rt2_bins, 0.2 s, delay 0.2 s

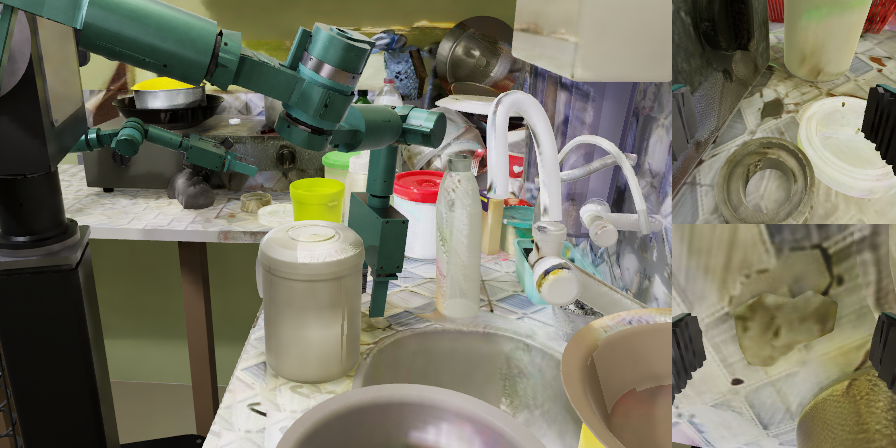R 489 -172 48, -8 -1 -100, 6 -100 0, 80. L 355 468 120, 93 -1 -38, 0 -100 1, 80. Camera 233 -1014 503, 22 91 -35, 97 -23 0

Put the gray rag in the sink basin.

0 126 129 126 128 128 128 0 128 128 128 128 128 128 0
